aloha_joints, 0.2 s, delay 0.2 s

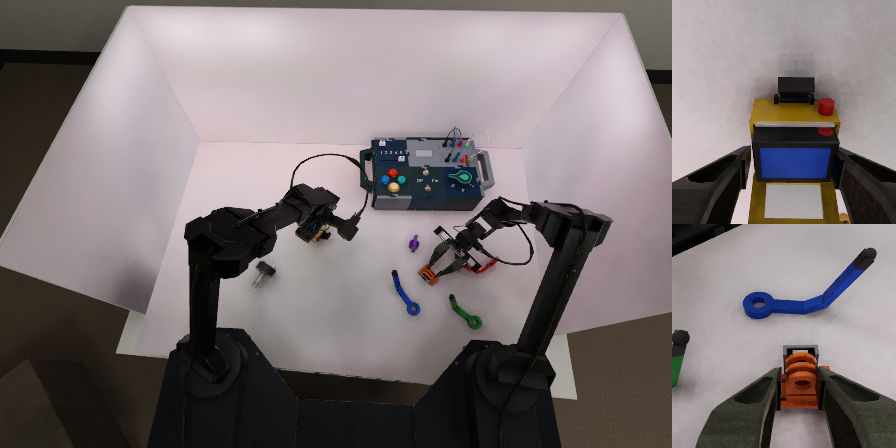R joints -10 43 20 36 81 -163, 264 -214 36, -57 66 -49, 76 65 0, 22. L joints -30 30 15 17 46 78, 380 122 47, 11 16 -98, -86 50 -2, 53. Camera -13 37 922, 42 2 -91, 4 -100 -1
[-0.525, 0.525, 0.256, 0.289, 0.794, 1.354, 0.77, -0.171, 0.759, 0.344, 0.626, 1.415, -2.837, 0.32]

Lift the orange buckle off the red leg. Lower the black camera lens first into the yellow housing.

[-0.525, 0.527, 0.260, 0.290, 0.792, 1.343, 0.96, -0.170, 0.759, 0.344, 0.624, 1.414, -2.837, 0.50]
